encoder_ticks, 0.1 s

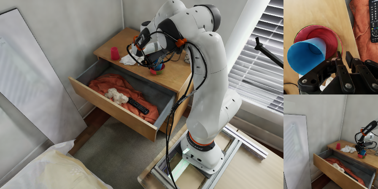R joints -6 28 -18 -116 4 144 -17, 553 -251 67, -3 -10 -99, 15 98 -10, 18. Camera -41 436 888, 44 -44 -78, -71 -70 0
1985,2364,1847,731,2094,3686,1859,18

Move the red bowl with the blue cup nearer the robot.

1985,2364,1847,731,2092,3686,1859,18
